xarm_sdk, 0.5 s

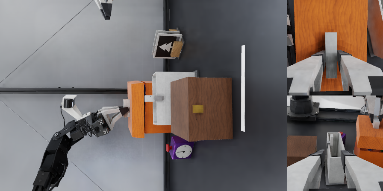R 185 -187 226, 2 100 -7, 100 -2 7, 20. L 314 57 180, -3 -43 -90, -99 13 -3, 14. Camera -297 11 227, 98 1 -17, -17 0 -98
right.set_servo_cartesian([185.2, -186.8, 225.6, 132.7, -84.3, 136.3])
right.set_gripper_position(281)
left.set_servo_cartesian([314.3, 57.4, 179.7, -178.3, -25.7, -98.4])
left.set_gripper_position(195)

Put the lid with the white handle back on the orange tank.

right.set_servo_cartesian([184.9, -186.6, 225.9, 132.6, -84.2, 136.3])
right.set_gripper_position(287)
left.set_servo_cartesian([316.4, 56.2, 170.2, -177.8, -24.8, -98.1])
left.set_gripper_position(0)
